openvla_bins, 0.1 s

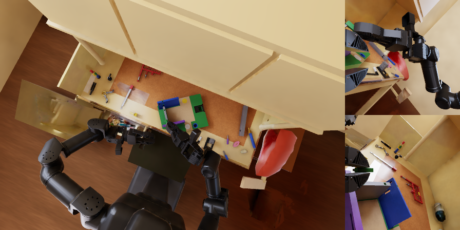R -21 55 975, -62 -66 43, 71 -23 66, 9. L -113 138 983, 99 12 5, -12 76 64, 29. Camera 1126, 0 -12 -99

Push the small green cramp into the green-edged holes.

126 124 128 129 134 128 0 126 125 130 122 127 126 80
